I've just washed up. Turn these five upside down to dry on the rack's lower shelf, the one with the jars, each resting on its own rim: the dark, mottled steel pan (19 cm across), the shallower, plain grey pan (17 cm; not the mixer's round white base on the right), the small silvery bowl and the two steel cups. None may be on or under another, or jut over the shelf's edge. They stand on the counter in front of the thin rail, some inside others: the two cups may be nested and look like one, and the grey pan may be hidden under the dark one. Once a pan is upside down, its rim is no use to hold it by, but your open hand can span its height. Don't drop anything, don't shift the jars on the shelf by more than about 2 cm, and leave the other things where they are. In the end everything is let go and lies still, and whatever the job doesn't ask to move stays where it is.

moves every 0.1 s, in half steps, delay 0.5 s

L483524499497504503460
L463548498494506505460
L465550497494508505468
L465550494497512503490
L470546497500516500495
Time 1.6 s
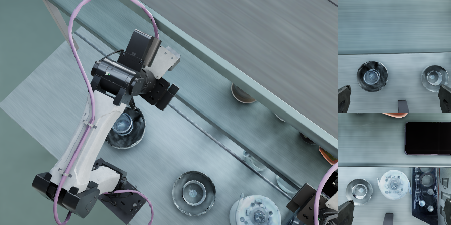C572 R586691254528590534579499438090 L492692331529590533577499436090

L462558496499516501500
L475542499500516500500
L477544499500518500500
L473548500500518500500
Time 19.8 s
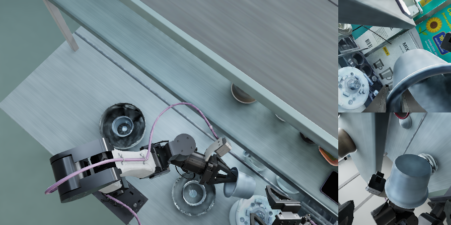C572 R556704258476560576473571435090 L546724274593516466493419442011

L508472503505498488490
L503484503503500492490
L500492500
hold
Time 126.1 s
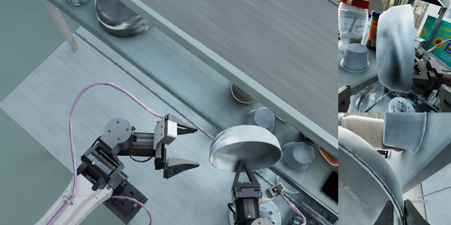C572 R548707282500513599512598487010 L516687288600505497499471404090

L526494517503492497500
L523494511503494497500
L522496510501494499500
L515496511
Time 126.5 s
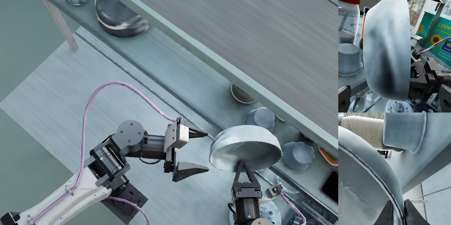C572 R548707282500513599512598487010 L524689286600507494496471404090

L514494509
L515494508
L517494507
L512494508
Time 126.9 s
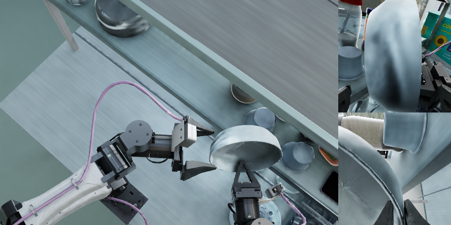C572 R548707282500513599512598487010 L527689287600507496498472404090

L507492507
L504488504
L503490503
L503490503
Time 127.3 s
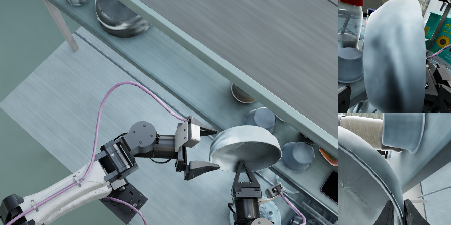C572 R548708282500513599512598487010 L529689287600507497499473404090

L503492503
L503492503
L501492501
L500490500
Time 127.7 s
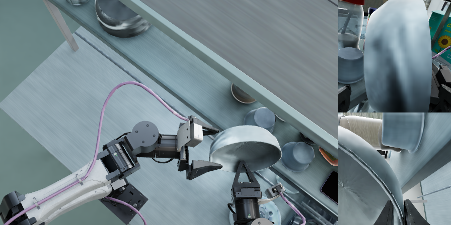C572 R548708282500513599511598487010 L530690288600507498500473404090

L500490500
L500492500
hold
hold
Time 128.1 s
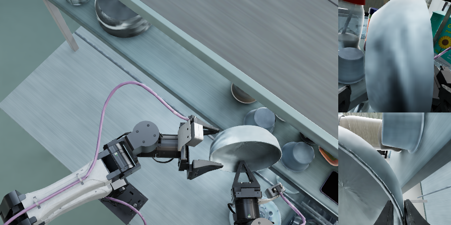C572 R548708282500513599511598487010 L530690288600507498500472404090

hold
hold
L500500500500500500460
L500500500500500500460
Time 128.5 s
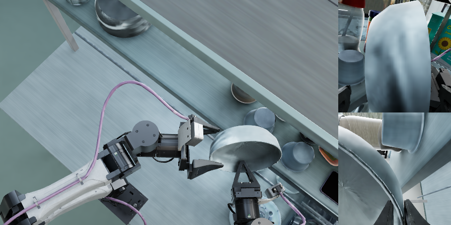C572 R548708282500513599511598487010 L530689288600506498500473404090

L500500500500500500464
L500500500500500500485
L500500500500500500486
L500500500500500500486
L500500500500500500486
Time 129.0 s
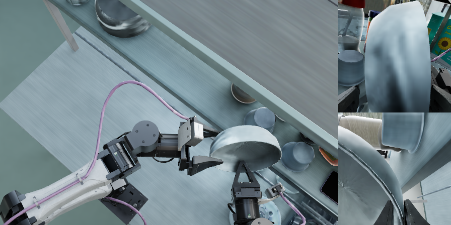C572 R548708282500513599511598487010 L530689288600506498500473404050

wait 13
R500496500501500499531
R500496500501500499531
R501500499500500500523
R501512499494500502500 L497492500
R503512497494500502500 L500494500
R503512497494502502500 L500494500
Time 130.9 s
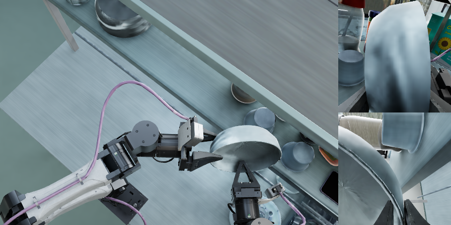C572 R547707282500513599512599488016 L530689288600506499500472404049

R501510486494502502500 L500494500
R500510476 L499494501
R501508462 L500494500
R500508457 L498496504
R497512452493498501500 L488492516511492498490
R494514452493496501500 L476488527519486497490
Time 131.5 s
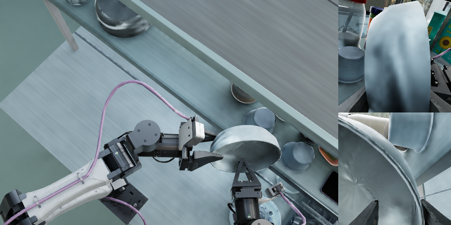C572 R547706282499510599513599490040 L530690288600508498501471404049

R500528457491494502500 L465480539531482496490
R502546466488492505500 L459472544540480494490
R504574475478490511500 L458456543552484489490
R503594479473488518500 L460432533562490482490
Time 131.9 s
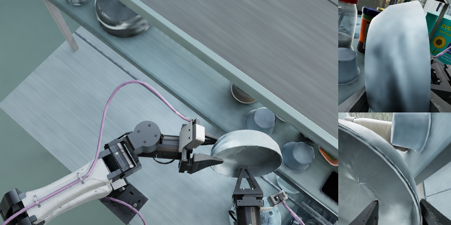C572 R548704277502509600512599491040 L531689286600506494496471404049

R498600480472488520500 L460422527569494481490
R495604480475488523500 L465420523570498483490
R489594488475488523500 L465424521573500486490
R488588495476490524500 L466426519573500489490
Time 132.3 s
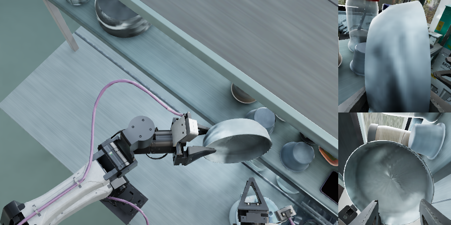C572 R550697269505499600520598500040 L525693294599513508511479403049

R486578499477492526500 L466426519577500490490
R489578499476494527500 L468424518578500492490
R492578500476496527500 L468424518581500492490
R492578500476496527500 L469428517581500495490
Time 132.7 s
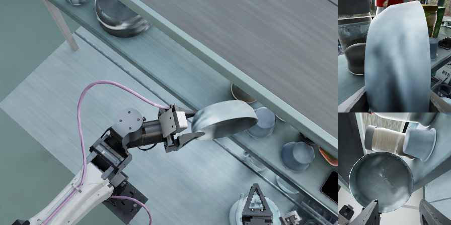C572 R553700266504501600523597498040 L518692305596512523524501403049

R494572500477496526500 L471434518581500498490
R494560500482498522500 L472434520581500500490
R496542498486498518500 L472436520581500503490
R497528497491500514500 L472436520582500505490
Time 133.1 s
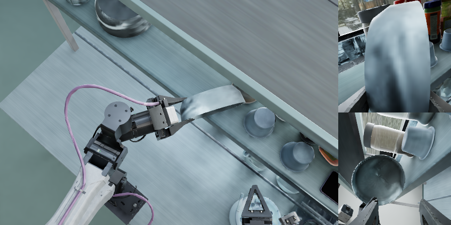C572 R552701266502501600524597498040 L511690314593509535532524408049

R499516499494500508500 L473440518583498509490
R501510499497502505500 L475444520583498512490
R501504499 L476452518581496513490
L476458521581494516490
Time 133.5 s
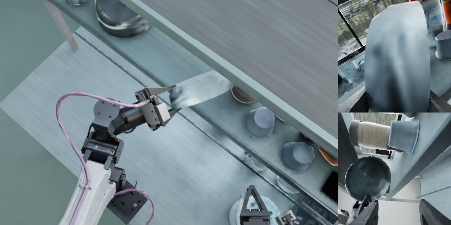C572 R552707266500508600518598492040 L505689322590503544538546420049

L476468521578490519490
L475474523577486523490
R503496500 L473482521574482526490
R503496500 L472488522571480528490
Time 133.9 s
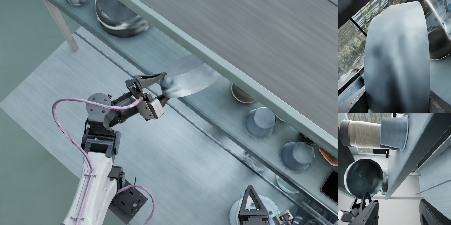C572 R551710266500511599513599489040 L499688331586496551540567437049

R503496500 L470498527566476532490
R503496500 L467504529562472533490
L464512529557470537490
L463516528552470540490
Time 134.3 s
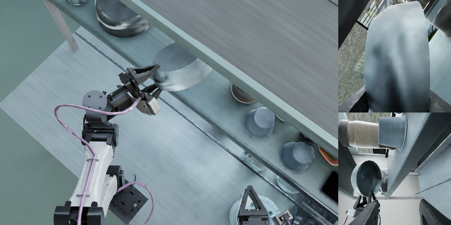C572 R551711266500512599513599489040 L494691338583493555536583458049

L475498517544480531490
L482498510537486523490
L490502504532492517490
L494508500528494513490
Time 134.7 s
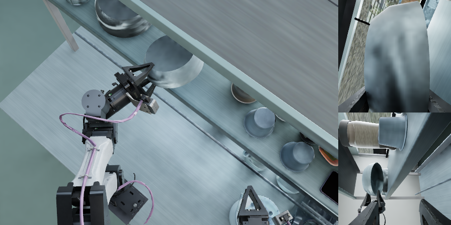C572 R551711266500511599512599489040 L489698344578494563524595478049

L495500497526496511490
L496482496525498507490
L499484496521500503490
L500488494518502500490
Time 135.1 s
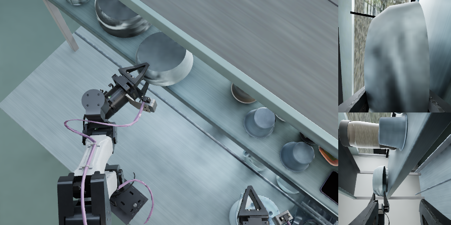C572 R551710266500511599512599489040 L485706348570499571511599491049

L502490493516502499490
L502494490511502498490
L502496490510502496490
L502500490507502496490
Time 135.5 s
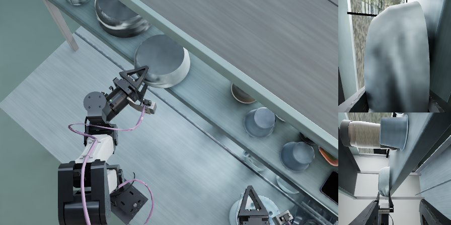C572 R551710266500511599513599489040 L484710348569500573505600496049

L502498490506502495490
L502496490503502495490
L502496490502502493490
L502496490500502494490
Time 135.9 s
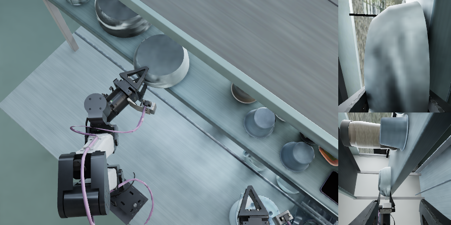C572 R551710266500511599513599489040 L484712349568498573503600500049

L502496490500502494490
L503496492500502494490
L502494493500504494490
L502494496499504496490
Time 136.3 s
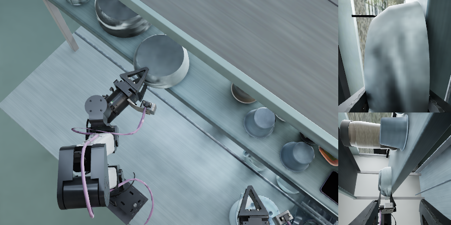C572 R551710266500511599513599489040 L484712349568496573502600503049

L502496496
L503496497
L503498497
hold
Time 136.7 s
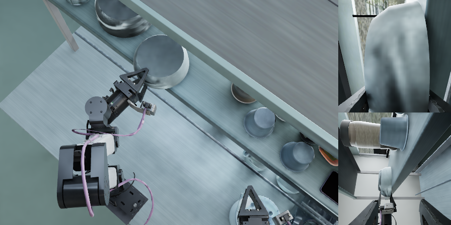C572 R551710266500511599513599489040 L483712348568495573503600504049

hold
hold
hold
hold
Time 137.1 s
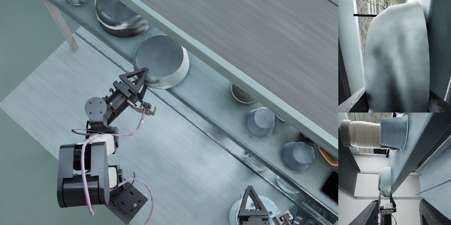C572 R551710266500511599513599489040 L483712348568495573505600503049

hold
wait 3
L500498500500500500540
L500498500500500500540
L500504503497498500529
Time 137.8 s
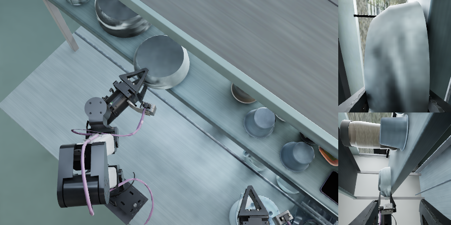C572 R551710266500511599513599489040 L484712348569495572505600503049

L500524506489498499500
L498532507485498498500
L497530505485498498500
L497526505486498499500
L496524501490498501500
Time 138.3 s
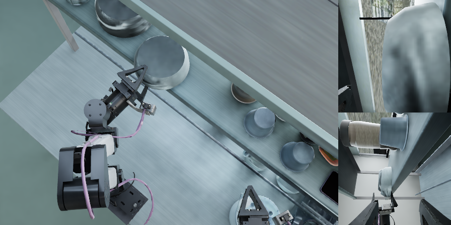C572 R551710266500511599513599489040 L484708347569490571504599509088

L496524498494498500500
L484518485
L475514472
L471502464
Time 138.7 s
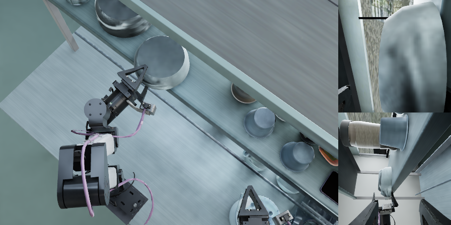C572 R551710266500511599513599489040 L484710347569492572505600507089

L485494465506504500500
L492490467507508502500
L495494470504508502500
L493496471504506502500
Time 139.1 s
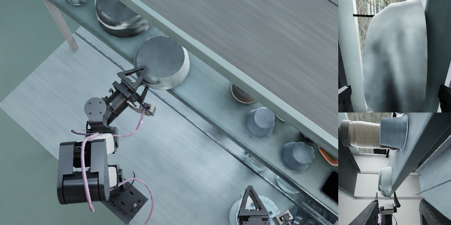C572 R551710266500511599513599489040 L482713348568495573505600502089

L496498471
L494500473
L493500474
L494500476
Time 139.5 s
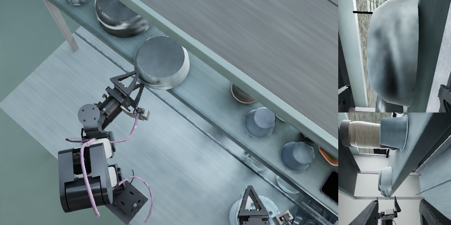C572 R551710266500511599513599489040 L478713344567495574505600502089

L501502480
L505502485
L505502488
L503504489
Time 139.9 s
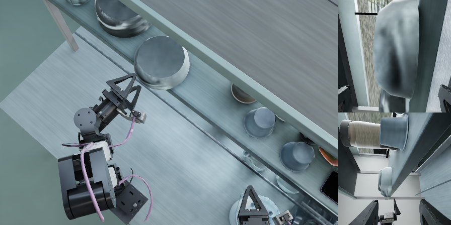C572 R551710266500511599513599489040 L476713342567494574505600504089

L503504489
L503502492
L502498496
L500496497
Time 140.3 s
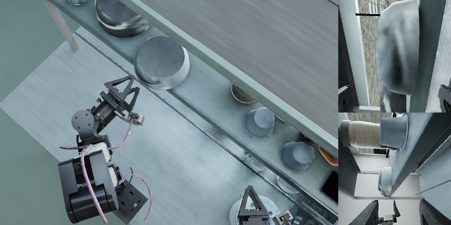C572 R551710266500511599513599489040 L475712340568494573505600504089

hold
hold
hold
hold
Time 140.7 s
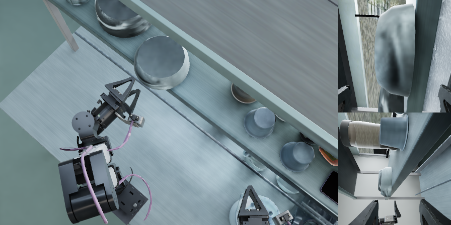C572 R551710266500511599513599489040 L475713339569494572505600503089

L497472500
L493442501
L500424508
L506430522490500495500
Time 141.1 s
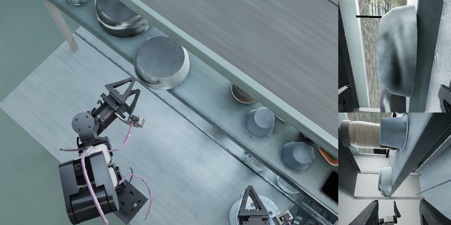C572 R551710266500511599513599489040 L475713339569494572505600504089

L527476545479500492500
L543506566476498492500
L543518572482494495500
L538510579490488498500
L539504580496486501500
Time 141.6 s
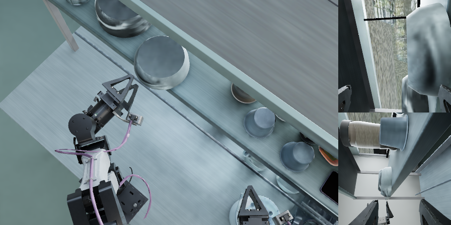C572 R551710266500511599513599489040 L476698338569489571501599515089

L541498576500488503500
L525486561507488505500
L512480546511488503500
L500480527511488503500
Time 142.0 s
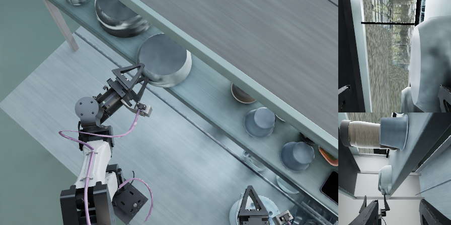C572 R551710266500511599513599489040 L483700344573493568506600504089

L498480518510492502500
L487478504510494502500
L478478493510494502500
L478478485508496503500
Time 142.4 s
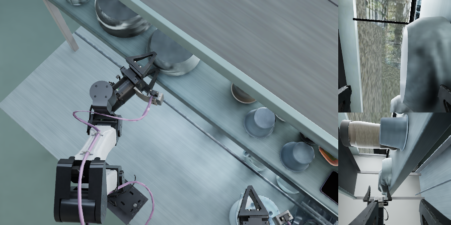C572 R551710266500511599513599489040 L490703353571497570506600499089

L478486482505498503500
L487498482
L490508485
L491510484
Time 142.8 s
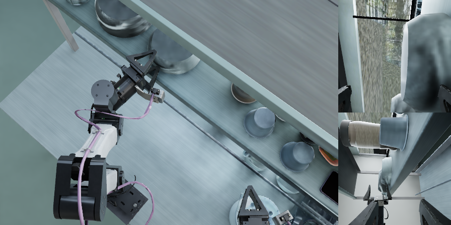C572 R551710266500511599513599489040 L490702354570496571506600500089

L491508484
L491506484
L495506488
L499508493
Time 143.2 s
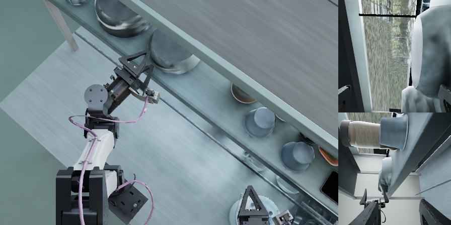C572 R551710266500511599513599489040 L485698352568493573506600505089

L503508497
L503510500
L503508500
L501508499
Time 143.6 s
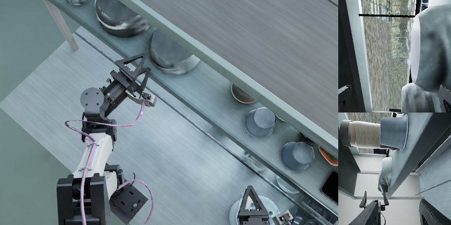C572 R551710266500511599513599489040 L484698349568493573505600505089

L501506499
L501504499
hold
hold
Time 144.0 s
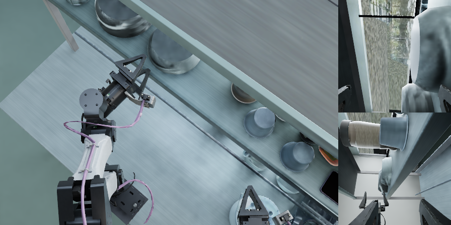C572 R551710266500511599513599489040 L484698349569493572505600505089

hold
hold
hold
hold
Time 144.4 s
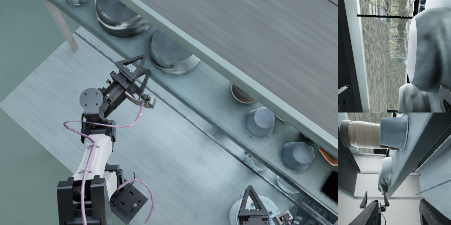C572 R551710266500511599513599489040 L484699349569494572505600503089

hold
hold
hold
hold
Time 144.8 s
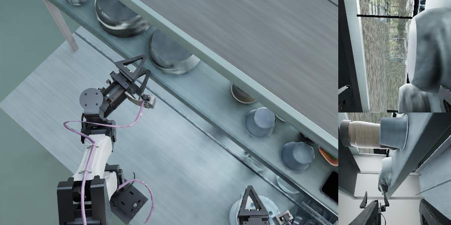C572 R551710266500511599513599489040 L484699349569494572505600503089

hold
hold
hold
hold
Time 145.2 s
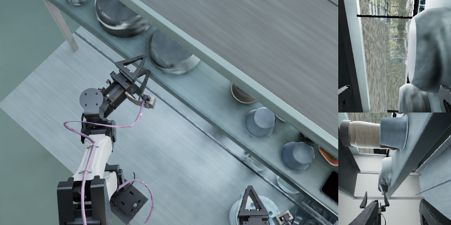C572 R551710266500511599513599489040 L484699349569495572505600503089

done
